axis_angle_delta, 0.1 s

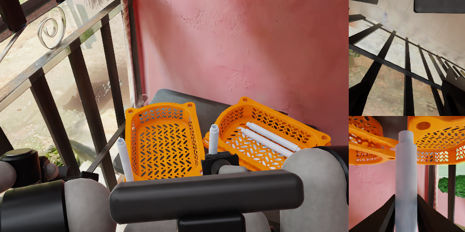R 413 -109 182, 86 7 -51, -10 99 -3, 24. L 267 302 224, -1 0 -100, -100 -1 1, 88. Camera -153 41 948, 70 -5 -72, -8 -100 -1

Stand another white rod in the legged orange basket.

right position: 0.0 -0.1 -0.2; rotation: 0.27 0.21 -0.94 0.6; gripper: 0.0
left position: 0.0 0.0 0.0
